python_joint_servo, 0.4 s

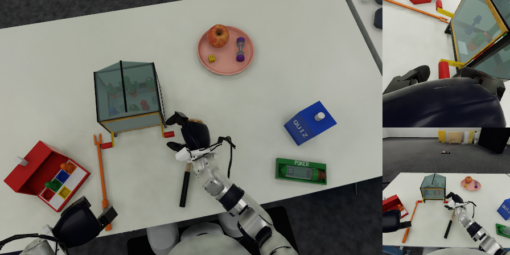R joints -22 -1 35 21 -20 27 -25, 390 35 67, 31 79 -52, 90 -8 42, 48, tips -21 55 132, -23 110 126, -47 35 52. L joints 17 71 14 -1 79 -72 38, 203 258 83, 24 3 -97, 13 -99 1, 48, tips 22 56 133, 20 109 132, 49 36 55. Camera 181 6 755, 30 -5 -95, -18 -98 0
right.servo_j([-0.376, -0.025, 0.608, 0.371, -0.354, 0.477, -0.439])
right.gripper.move(0.048)
right.move_thumb(-0.021, 0.055, 0.132)
right.move_index(-0.023, 0.110, 0.126)
right.move_middle(-0.047, 0.035, 0.052)
left.servo_j([0.304, 1.238, 0.246, -0.019, 1.386, -1.250, 0.671])
left.gripper.move(0.048)
left.move_thumb(0.022, 0.056, 0.133)
left.move_index(0.020, 0.109, 0.132)
left.move_middle(0.049, 0.036, 0.055)

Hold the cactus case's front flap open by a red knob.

right.gripper.move(0.044)
right.move_thumb(-0.021, 0.054, 0.132)
right.move_index(-0.024, 0.111, 0.126)
left.servo_j([0.252, 1.219, 0.164, 0.002, 1.541, -1.243, 0.814])
left.gripper.move(0.044)
left.move_thumb(0.022, 0.055, 0.134)
left.move_index(0.021, 0.109, 0.132)
